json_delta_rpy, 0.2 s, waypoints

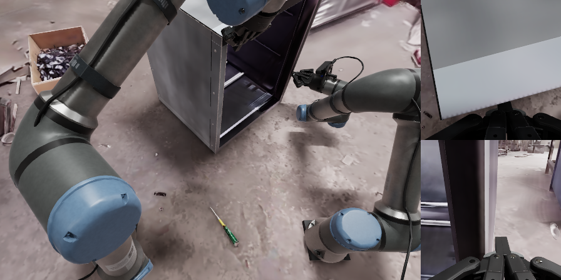R 701 -335 174, 68 69 -24, 72 -69 2, 0. L 390 -24 548, 38 20 -90, 47 -88 0, 1. Camera -143 47 938, 53 -1 -85, 0 -100 1

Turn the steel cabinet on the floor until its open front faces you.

{"right": {"position": {"x": -6.5, "y": 11.2, "z": -0.9}, "rotation": {"roll": 0.0, "pitch": 0.1, "yaw": 0.1}}, "left": {"position": {"x": 3.4, "y": 10.3, "z": 3.8}, "rotation": {"roll": 0.5, "pitch": -0.6, "yaw": -0.4}}}
